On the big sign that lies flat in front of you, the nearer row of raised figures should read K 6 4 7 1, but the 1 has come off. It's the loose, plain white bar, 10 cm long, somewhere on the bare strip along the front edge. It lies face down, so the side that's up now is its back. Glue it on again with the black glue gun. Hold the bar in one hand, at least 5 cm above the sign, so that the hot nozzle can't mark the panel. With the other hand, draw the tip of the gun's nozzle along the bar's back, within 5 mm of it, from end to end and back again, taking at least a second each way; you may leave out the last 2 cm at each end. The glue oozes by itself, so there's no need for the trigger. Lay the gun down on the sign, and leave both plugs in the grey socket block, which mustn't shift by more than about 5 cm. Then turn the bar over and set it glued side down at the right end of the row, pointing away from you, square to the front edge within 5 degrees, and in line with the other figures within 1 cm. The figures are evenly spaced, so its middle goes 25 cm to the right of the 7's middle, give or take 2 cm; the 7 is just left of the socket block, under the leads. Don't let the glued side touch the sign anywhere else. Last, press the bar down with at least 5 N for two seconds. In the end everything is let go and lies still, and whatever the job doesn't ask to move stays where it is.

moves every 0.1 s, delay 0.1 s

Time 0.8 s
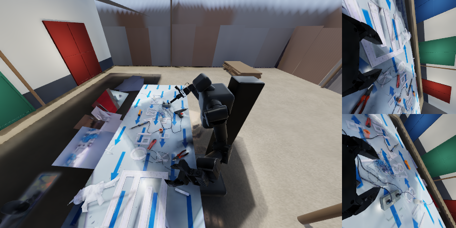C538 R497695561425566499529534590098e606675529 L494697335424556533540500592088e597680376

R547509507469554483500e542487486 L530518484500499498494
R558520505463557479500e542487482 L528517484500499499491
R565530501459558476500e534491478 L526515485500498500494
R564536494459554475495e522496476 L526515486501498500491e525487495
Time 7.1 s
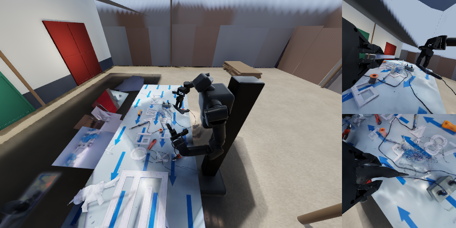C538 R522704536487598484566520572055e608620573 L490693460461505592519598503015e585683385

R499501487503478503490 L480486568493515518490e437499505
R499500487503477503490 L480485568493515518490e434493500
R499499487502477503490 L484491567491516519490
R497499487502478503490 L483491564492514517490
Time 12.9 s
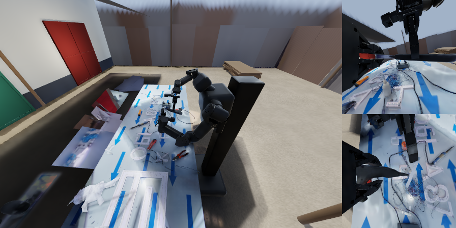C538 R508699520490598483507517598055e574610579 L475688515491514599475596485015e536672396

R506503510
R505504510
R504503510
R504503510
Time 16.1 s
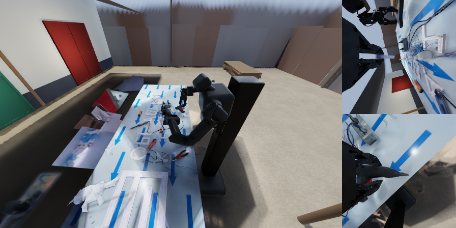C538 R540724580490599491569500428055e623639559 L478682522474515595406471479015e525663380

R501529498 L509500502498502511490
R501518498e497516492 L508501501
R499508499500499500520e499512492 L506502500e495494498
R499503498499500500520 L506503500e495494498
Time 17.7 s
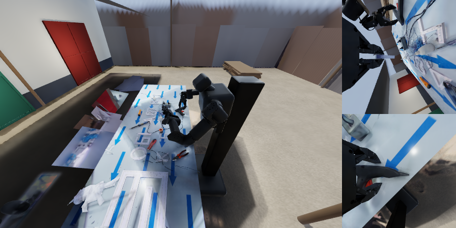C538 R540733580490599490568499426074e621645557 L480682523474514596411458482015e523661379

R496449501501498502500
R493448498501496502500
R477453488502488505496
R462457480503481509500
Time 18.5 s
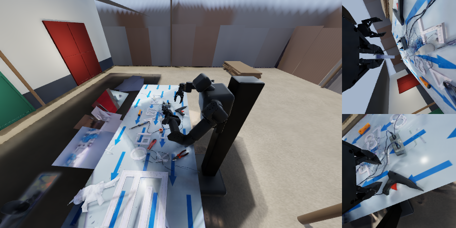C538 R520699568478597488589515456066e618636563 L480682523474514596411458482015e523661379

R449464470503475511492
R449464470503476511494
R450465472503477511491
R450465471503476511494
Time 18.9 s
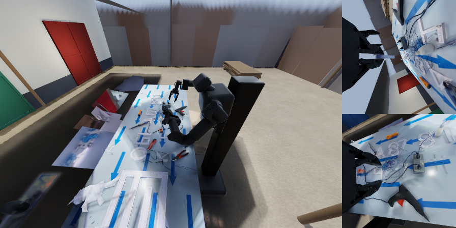C538 R500685555469593482595530490057e606632571 L480682523474514596411458482015e523661379

R455474472503480509493
R460483471503484507500e461484512
R472498473502490503500e469489507
R480507476501496502500
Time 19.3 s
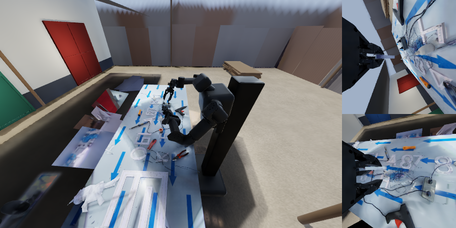C538 R483677543464590476590540516049e591625576 L480682523474514596411458482015e523661379

R486513478
R490515477
R496509486
R501503495e497501500
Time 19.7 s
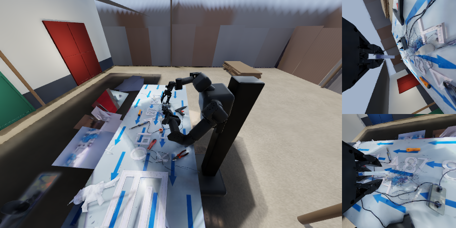C538 R477682535463590476589542518049e583619578 L480682523474514596411458482015e523661379

Re500505499
R499498498
R499498499
hold
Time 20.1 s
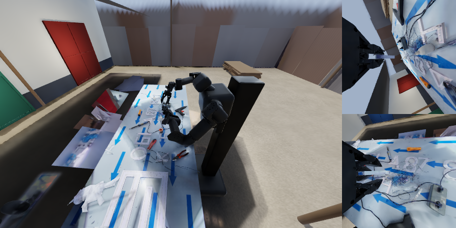C538 R477682534463590476589541518049e582619578 L480682523474514596411458482015e523661379

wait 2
R499502497
R498505495
R498507494500499500492
R498507494500499500492e494499500
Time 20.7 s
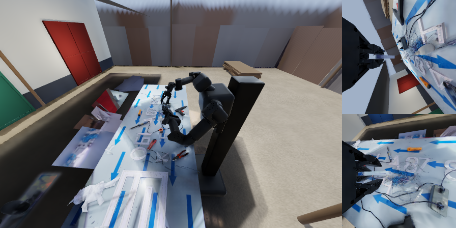C538 R476684532463590476589542518048e581617578 L480682523474514596411458482015e523661379

R499504498500500500460e497503500
R498500500500500500460
R499499501500500500469
R499500502500500500486
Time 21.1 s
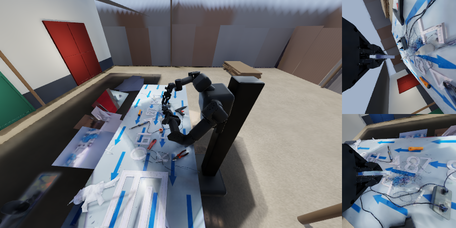C538 R476685531463590475589542519015e580617579 L480682523474514596411458482015e523661379

R499500501500500500486
R499500501500501500486
hold
hold
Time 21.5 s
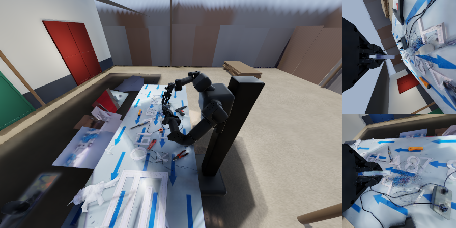C538 R476685531464590475589541519015e580616579 L480682523474514596411458482015e523661379

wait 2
L500500500500500500527
L500500500500500500527
L500500500500500500523
L500500500500500500509
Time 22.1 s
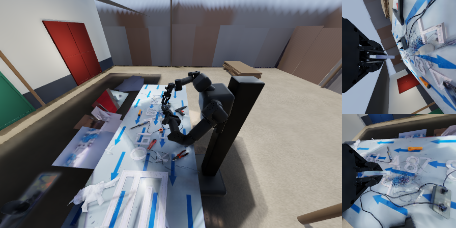C538 R476685532463590476589542518015e580616579 L480682523474514596411458482036e523661379

hold
hold
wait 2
R499499521501498500490 L503496490500500500510
R497497542502497501490 L506492480500500500510
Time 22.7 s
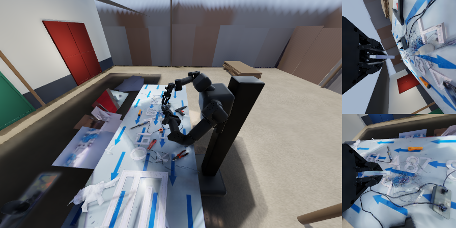C538 R476685532464590476589541520015e580618578 L480681522474514596411458482042e523660378

R502502560507492503490e521534493 L504491475500500500517
R510506564512485505490e520527493 L504491475500500500512
R513509566513483505490 L504492475500500500517
R515509568515481505490 L505491475500499500512
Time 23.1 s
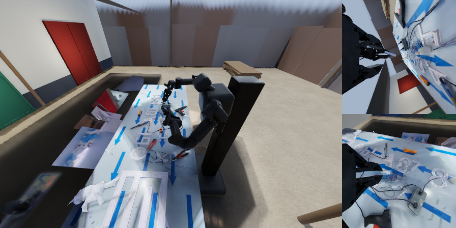C538 R478685555463591481580542542015e587627576 L483677513475514596411458483060e524659369

R516510569516481505490 L502495485500499500508
R517510569516481505490 L500499495
R516509567516481505490
R515506566515481505490
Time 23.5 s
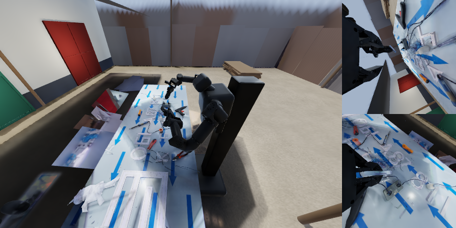C538 R484690583459591491558533574015e588626577 L484675508474513596411458482069e525657364

R514504565515480505490
R514503566516480506490
R516507569517477506490
R520512573518475506490e514490501
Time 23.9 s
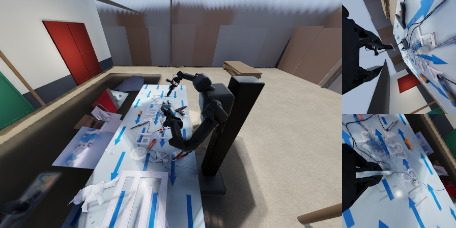C538 R488692606453588498536520591015e587624577 L484676508474513596411458482069e525657364

R520524569517475504490e508491501
R521536562516478501490
R517548540509488498490
R509547521503496498490
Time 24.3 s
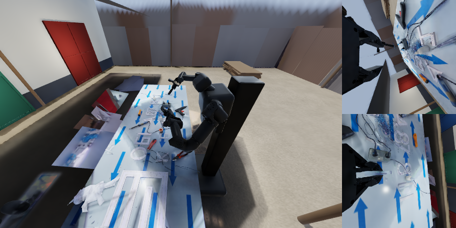C538 R492701630446584502507503600015e588621578 L484676508474513596411458482069e525658364

R504527513503498498490
R506521513503500498490
R498517506
R496527508e486539491
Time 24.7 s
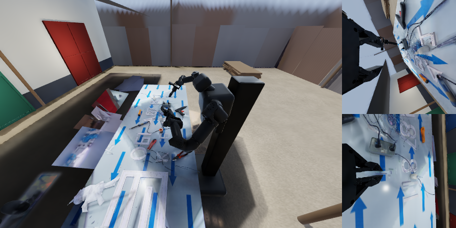C538 R494713635448585503505499600015e580621578 L484676508474513596411458482069e525658364

R487533506e476549486
R482537503498501503490
R484518501499500503490
R489502499499501503490
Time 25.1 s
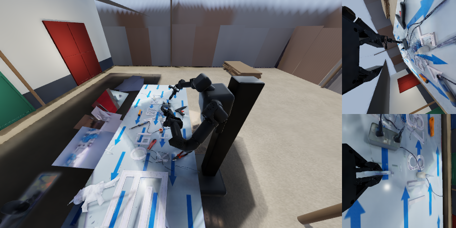C538 R493727638449586503504499600015e572635573 L484676508474513596411458482069e525658364

R496497501
hold
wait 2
R501508500
R502516500
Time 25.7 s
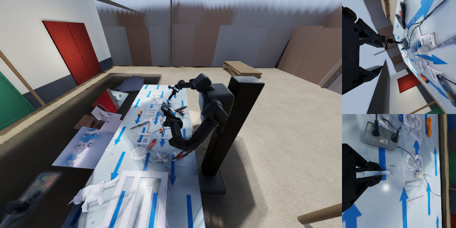C538 R491727639447585503505499600015e569637572 L484676508474513596411458482069e525658364

R500516499
R498510499
R497503499499500501514
R498501499499500500513
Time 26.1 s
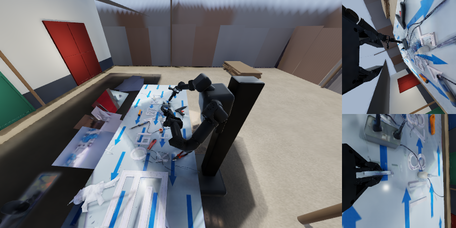C538 R492732639447585503504499600016e565640570 L484676508474513596411458482069e525658364

R498500500500500500511
hold
hold
hold
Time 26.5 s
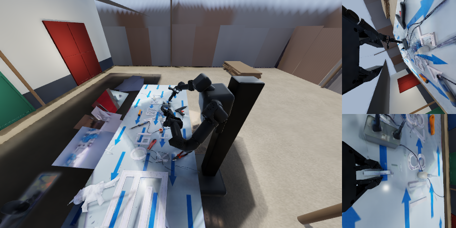C538 R491732639447585503504500600027e564640569 L484676508474513596411458482069e525658364

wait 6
R500492500
R500484500
R502488501501499500473
R503497500500499499473
R502501499500500499483
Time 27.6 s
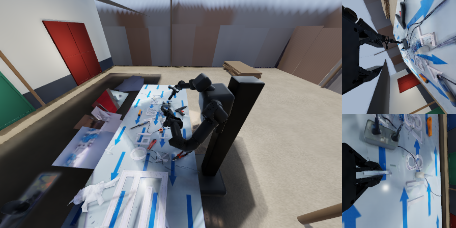C538 R491728639447585503504499600010e568638572 L484676508474513596411458482069e525658364

hold
hold
hold
R500503500
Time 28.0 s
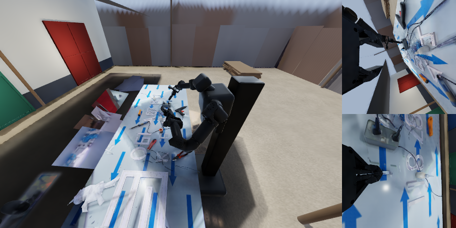C538 R491728638447585503504499600000e568638572 L484676508474513596411458482069e525658364

R500507501
R501509498
R502507496
R503504497
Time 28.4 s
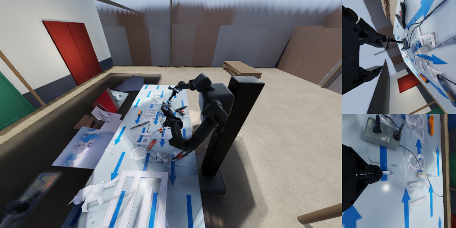C538 R491731638447585503505499600000e567639571 L484676508474513596411458482069e525658364

R503504498
R502504498
R502504498
R502504498
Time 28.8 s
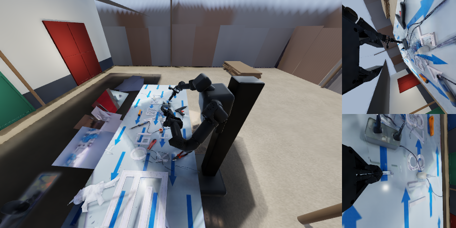C538 R492731638447584503504499600000e568639571 L484676508474513596411458482069e525658364

R502504498
R502503498
R502503498
R502503498
R502503498
R502503498
R502503498
R502503498
R502503498
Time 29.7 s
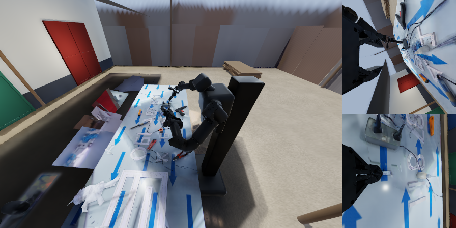C538 R492731638447584503504499600000e568639571 L484676508474513596411458482069e525658364

R502503498
R502503498
R502503498
R502503498
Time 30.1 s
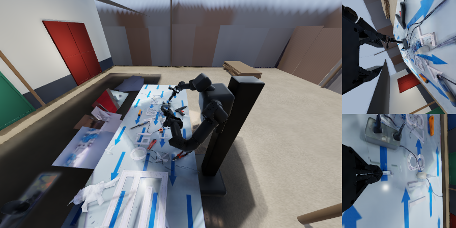C538 R492731638447584503504499600000e568639571 L484676508474513596411458482069e525658364

R502503498
R502503498
R502503498
R502503498
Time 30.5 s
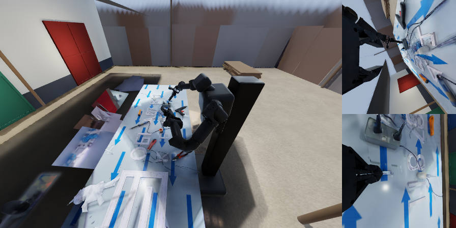C538 R492731638447584503504499600000e568639571 L484676508474513596411458482069e525658364

R502503498
R502503499
R502503499
R502503499
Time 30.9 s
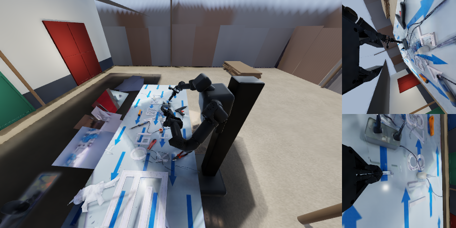C538 R492731638447585503504499600000e568639571 L484676508474513596411458482069e525658364

R501503499
R501503499
R502503499
R502503498
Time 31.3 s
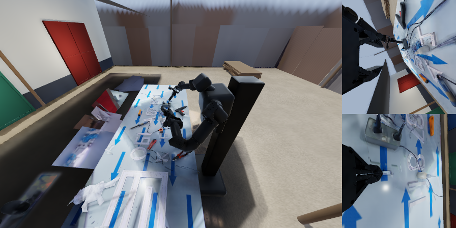C538 R492731638447585503504499600000e568639571 L484676508474513596411458482069e525658364

R502503498
R502503499
R502503499
R501503499
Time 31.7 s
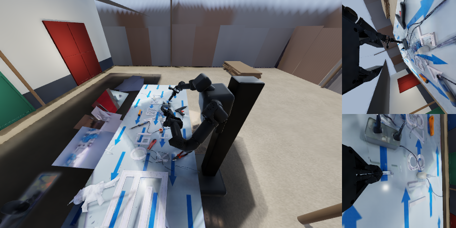C538 R492731638447585503504499600000e568639571 L484676508474513596411458482069e525658364

R501503499
R501503499
R502503499
R500495499
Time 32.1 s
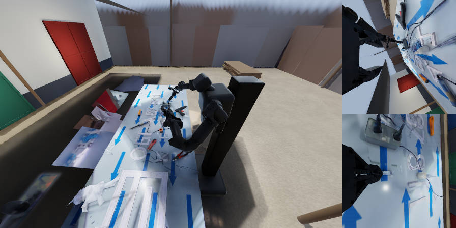C538 R492731638447585503504499600000e568639571 L484676508474513596411458482069e525658364

R499486500
R498474502500499500539
R496465505501499501539
R496463506501500501540
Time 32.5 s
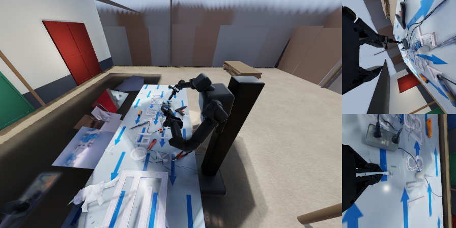C538 R492725638447585502505500600017e572635573 L484676508474513596411458482069e525658364

R497464504501499500540
R497477503501499500540
R498491503501500500528
R498498501500500501514
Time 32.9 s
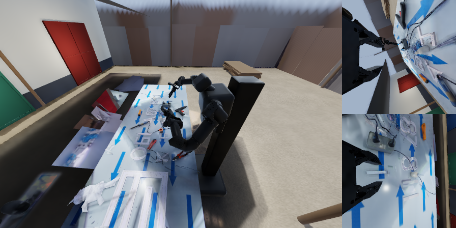C538 R491715639448585502504500600069e575628576 L484676508474513596411458482069e525658364

R497497501
R497496501
R497496501
R498497501
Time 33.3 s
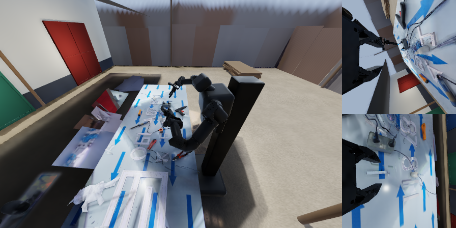C538 R491715639447585502505500600078e575628576 L484676508474513596411458482069e525658364

R498498501
R499498501
hold
hold
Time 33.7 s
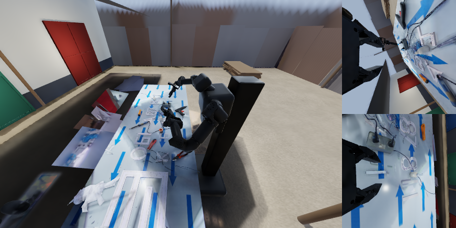C538 R491714639447585502504500600078e575628576 L484676508474513596411458482069e525658364

hold
hold
hold
hold
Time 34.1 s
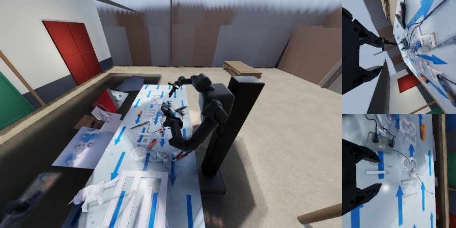C538 R491714639447585502504500600078e575628576 L484676508474513596411458482069e525658364

hold
hold
hold
hold
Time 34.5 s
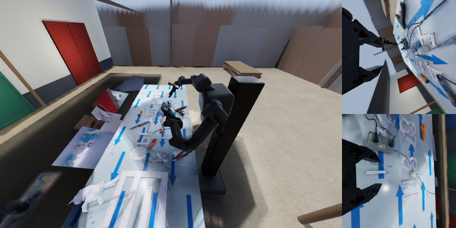C538 R491714639447585502504500600078e575628576 L484676508474513596411458482069e525658364

hold
hold
hold
hold
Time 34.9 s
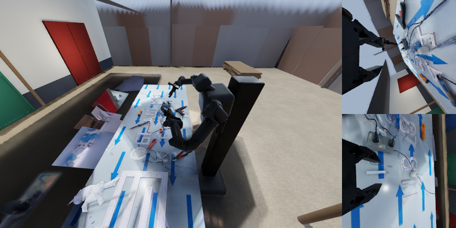C538 R491714639447585502504500600078e575628576 L484676508474513596411458482069e525658364

done
